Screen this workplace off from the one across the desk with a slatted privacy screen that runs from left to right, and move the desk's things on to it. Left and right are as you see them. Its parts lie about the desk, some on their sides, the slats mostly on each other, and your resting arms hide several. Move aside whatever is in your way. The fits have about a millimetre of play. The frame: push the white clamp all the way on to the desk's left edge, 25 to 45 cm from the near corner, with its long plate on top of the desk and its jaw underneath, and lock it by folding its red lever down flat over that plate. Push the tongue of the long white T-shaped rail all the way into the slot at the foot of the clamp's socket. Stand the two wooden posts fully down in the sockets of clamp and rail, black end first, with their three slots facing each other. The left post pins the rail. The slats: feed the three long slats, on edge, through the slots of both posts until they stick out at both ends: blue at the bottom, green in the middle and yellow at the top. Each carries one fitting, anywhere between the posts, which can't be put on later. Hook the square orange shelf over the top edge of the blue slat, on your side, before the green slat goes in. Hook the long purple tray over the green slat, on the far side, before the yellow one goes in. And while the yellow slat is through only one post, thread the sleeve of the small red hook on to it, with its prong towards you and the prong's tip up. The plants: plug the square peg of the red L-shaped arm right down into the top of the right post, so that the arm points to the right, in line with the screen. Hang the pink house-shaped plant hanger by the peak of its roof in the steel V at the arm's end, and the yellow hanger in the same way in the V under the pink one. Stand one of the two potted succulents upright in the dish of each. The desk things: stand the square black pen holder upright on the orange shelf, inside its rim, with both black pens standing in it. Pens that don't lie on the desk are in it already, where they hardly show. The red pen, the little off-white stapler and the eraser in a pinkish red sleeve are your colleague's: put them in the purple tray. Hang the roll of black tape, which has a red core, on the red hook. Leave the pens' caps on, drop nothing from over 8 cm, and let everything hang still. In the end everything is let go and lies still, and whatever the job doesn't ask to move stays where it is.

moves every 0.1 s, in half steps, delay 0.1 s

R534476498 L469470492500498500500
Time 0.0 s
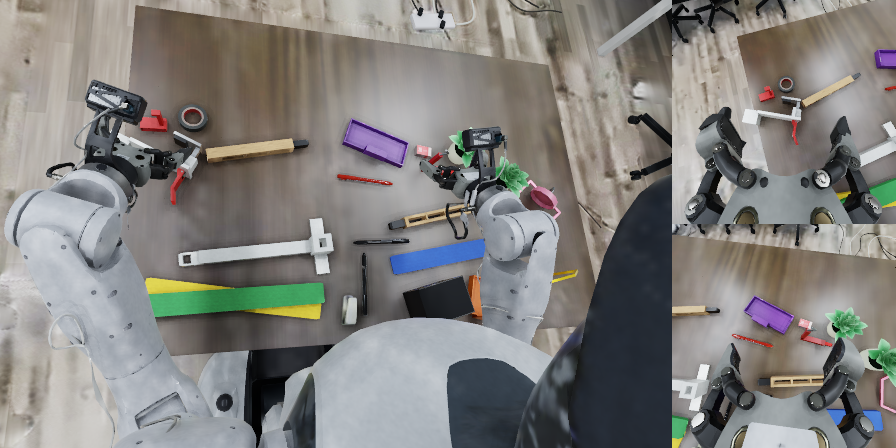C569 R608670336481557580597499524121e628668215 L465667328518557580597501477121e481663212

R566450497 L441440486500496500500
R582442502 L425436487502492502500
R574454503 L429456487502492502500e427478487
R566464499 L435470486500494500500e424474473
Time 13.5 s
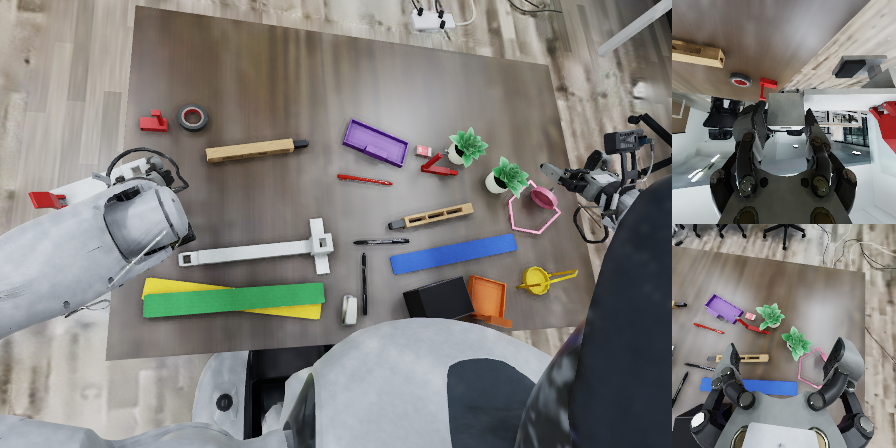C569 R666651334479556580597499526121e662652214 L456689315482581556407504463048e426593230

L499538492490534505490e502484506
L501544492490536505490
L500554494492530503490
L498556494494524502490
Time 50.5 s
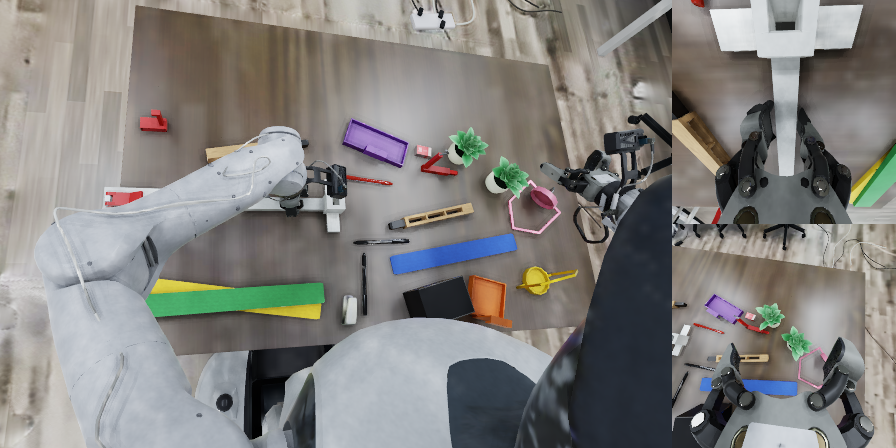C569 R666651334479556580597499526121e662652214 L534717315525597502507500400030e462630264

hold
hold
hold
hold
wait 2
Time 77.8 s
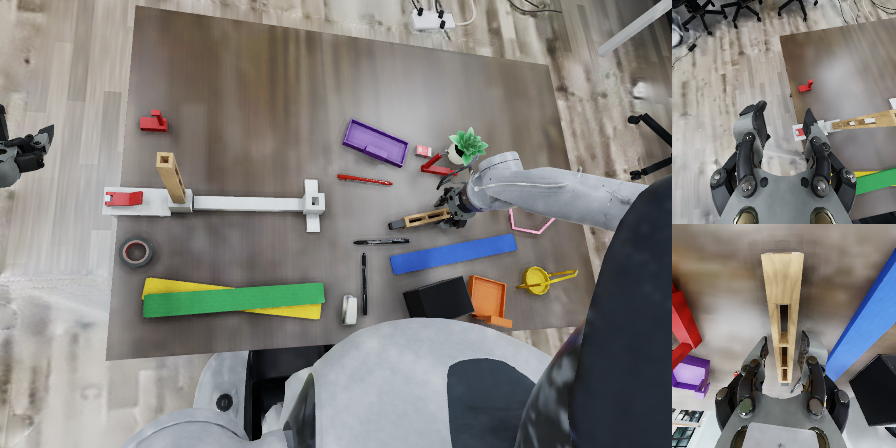C569 R630716316499600501528501404028e659592277 L427652319510557582599500488047e428601188

R502500500500500500473
R502502500500500500472
R502502500500500500472
R502486500
R502472500
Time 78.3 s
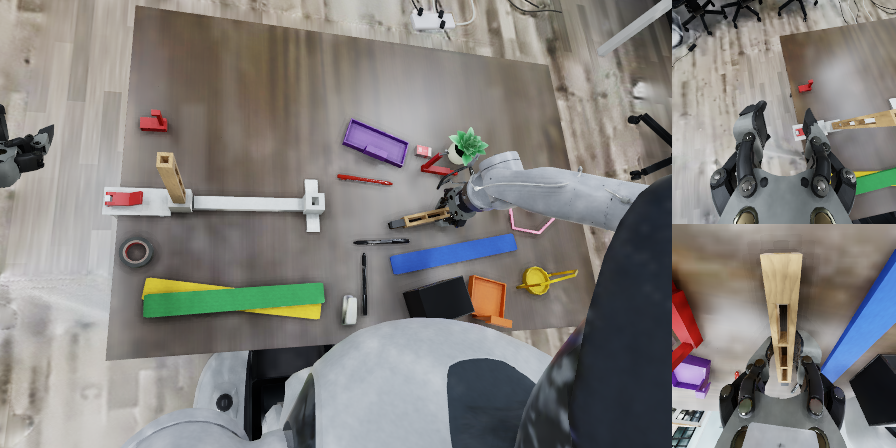C569 R630714316499600501528501404028e660590276 L427652319510557582599500488047e428601188

R502452502
R502440502
R502460502
R502486502
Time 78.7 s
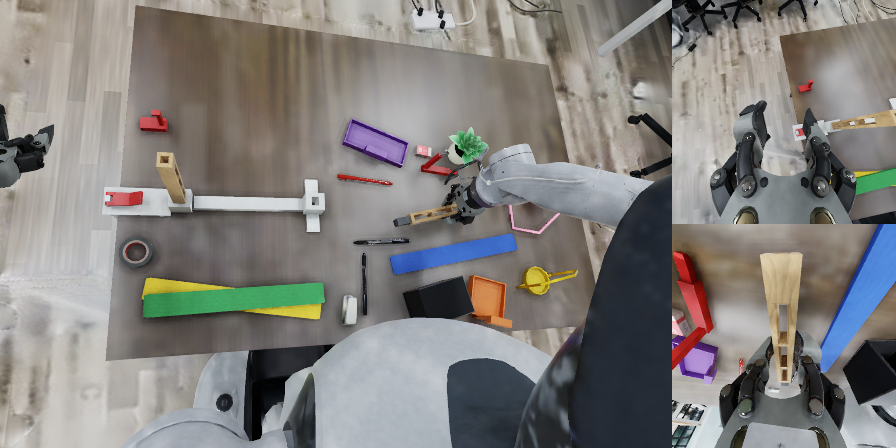C569 R630706317499600501528501404028e662586274 L427652319510557582599500488047e428601188

R504500498
hold
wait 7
R484484501512488501490
R466468502522476502490
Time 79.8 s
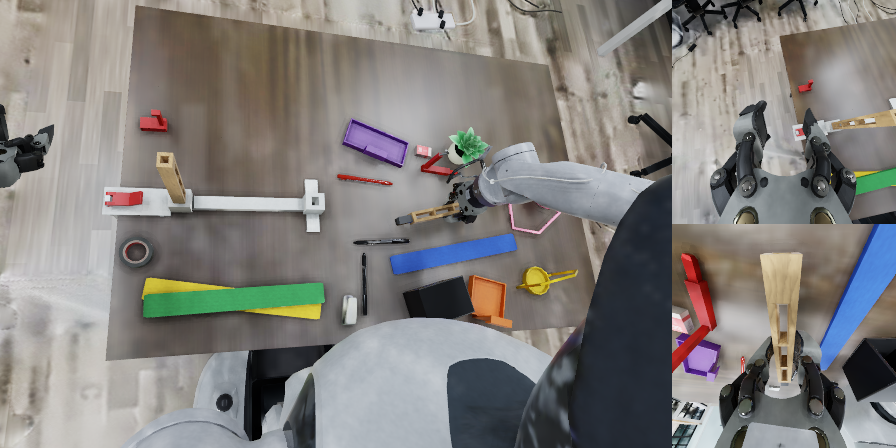C569 R629704317499600507534506406028e664584271 L427652319510557582599500488047e428601188

R454462497526472506490
R456466499526472506490
R458472495526472506490
R458474497526472506490
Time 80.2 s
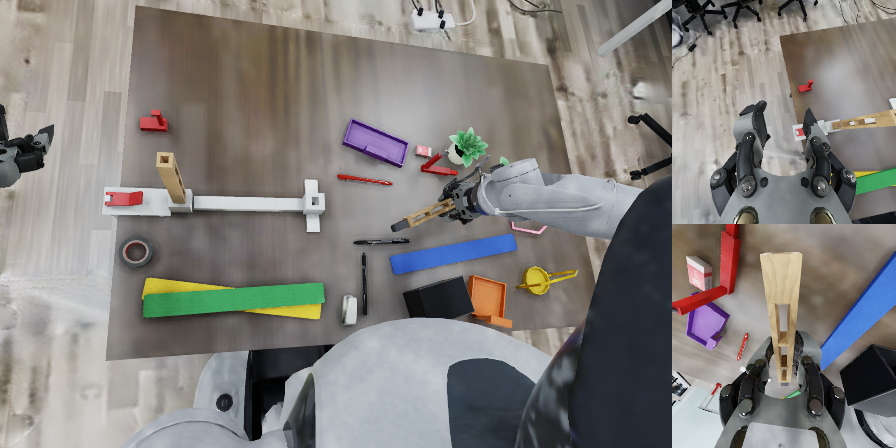C569 R621698318494597524550524417028e667582267 L427652319510557582599500488047e428601188

R458474495526474506490
R456474497526474506490
R456476495526472506490
R458476495526472506490
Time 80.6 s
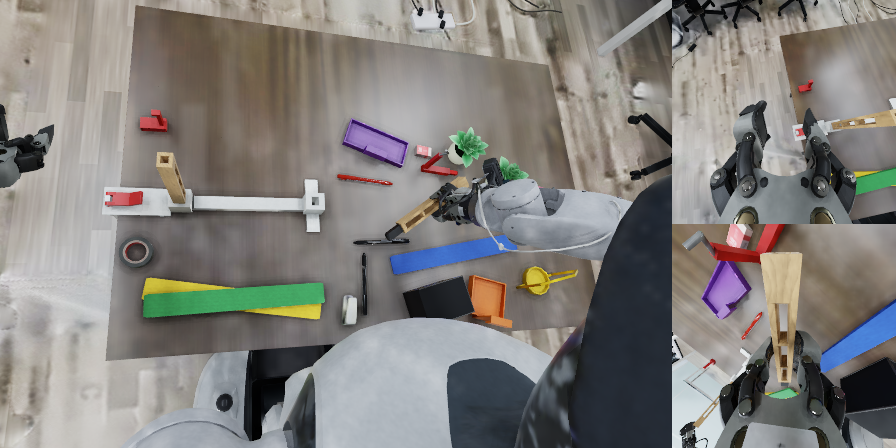C569 R612693318483590541564541435028e670581264 L427652319510557582599500488047e428601188

R460478495526472504490
R458478497526472504490
R458478495526472506490
R460480495524474506490
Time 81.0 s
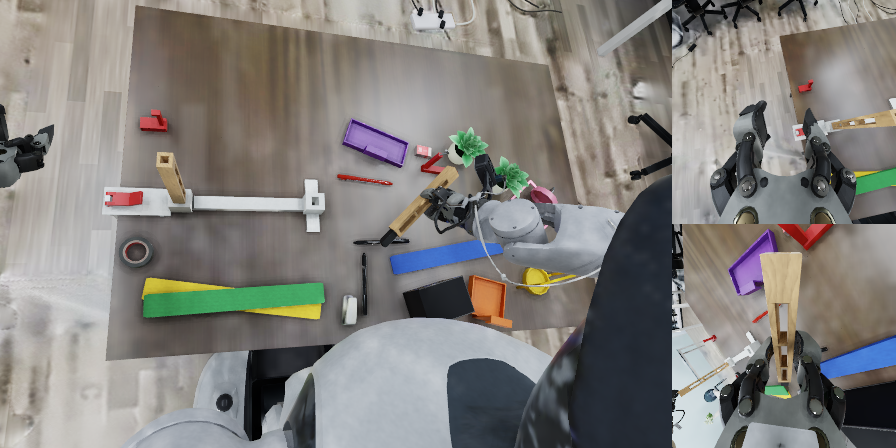C569 R603688318470579553574555460028e672582262 L427652319510557582599500488047e428601188

R460482495524474504490
R458482495526472504490
R457482493526472504490e502512502
R459484493524472504490e502514502
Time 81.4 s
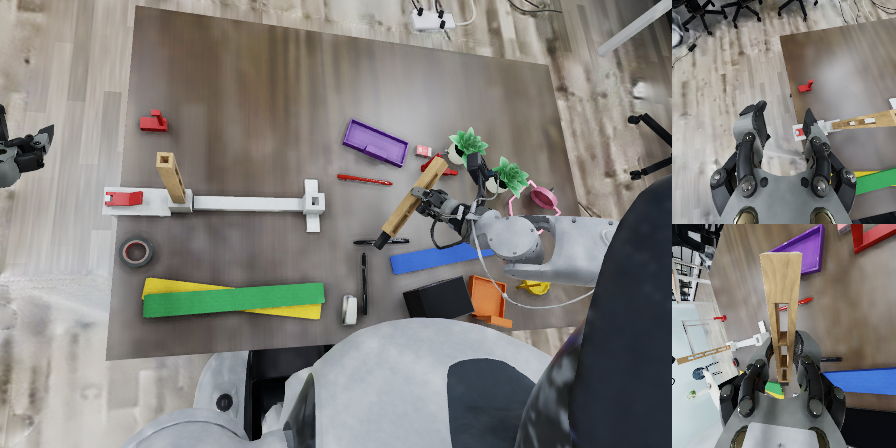C569 R595683319457566561577562487028e672583262 L427652319510557582599500488047e428601188

R460482495524472506490
R462482499526472504490
R462486497526472504490
R460486497526472504490
